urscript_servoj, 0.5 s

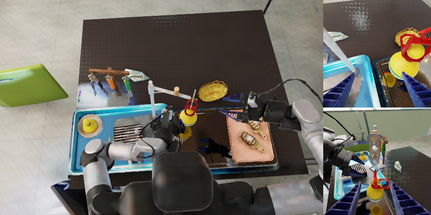R joints -46 -108 55 -95 -8 -63 -15, 389 -249 417, 34 91 -24, 94 -35 1, 54. L joints -61 29 -58 -131 12 102 16, 402 -33 266, 77 -25 -59, -27 -96 5, 91. Camera 6 25 1356, 38 -2 -92, -7 -100 -1
servoj([-0.8077, -1.8828, 0.9523, -1.6649, -0.1392, -1.0911, -0.2609]) # right
rq_move(121) # right
servoj([-1.0683, 0.5003, -1.0036, -2.2888, 0.2176, 1.7788, 0.2835]) # left
rq_move(32) # left

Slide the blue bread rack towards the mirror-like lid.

rq_move(120) # right
servoj([-1.0146, 0.6354, -0.9633, -2.3756, 0.4529, 1.8167, 0.2051]) # left
rq_move(31) # left
